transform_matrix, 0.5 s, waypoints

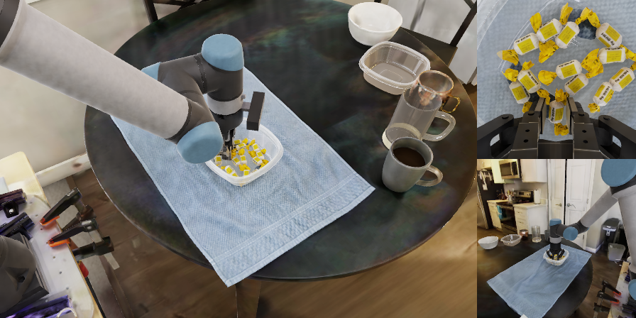R 544 11 28, 1 0 -100, -71 -71 0, 22. Camera 219 -508 768, 35 51 -79, 82 -57 0
matrix: 0.706 -0.708 0.007 0.544 -0.708 -0.706 0.000 0.011 0.006 -0.005 -1.000 0.028; gripper: 0.022

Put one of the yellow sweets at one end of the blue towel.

matrix: 0.701 -0.713 0.006 0.543 -0.713 -0.702 0.000 0.011 0.005 -0.004 -1.000 0.025; gripper: 0.000
